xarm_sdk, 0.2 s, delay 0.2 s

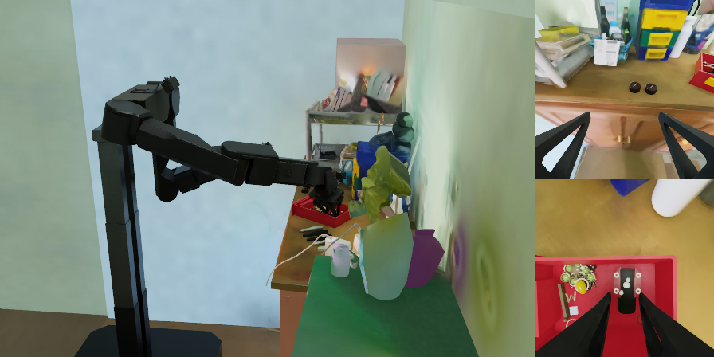R 647 -71 26, 25 33 -91, 81 -59 2, 39. L 450 235 41, 94 2 -35, 3 -100 2, 99. Camera 605 -1768 761, -10 93 -34, 99 10 0
right.set_servo_cartesian([646.8, -71.3, 26.3, 179.0, -24.4, 54.4])
right.set_gripper_position(331)
left.set_servo_cartesian([450.1, 234.9, 41.4, 176.2, -69.5, 5.0])
left.set_gripper_position(844)

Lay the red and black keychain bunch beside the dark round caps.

right.set_servo_cartesian([645.0, -72.0, 21.3, 179.1, -24.0, 54.5])
right.set_gripper_position(324)
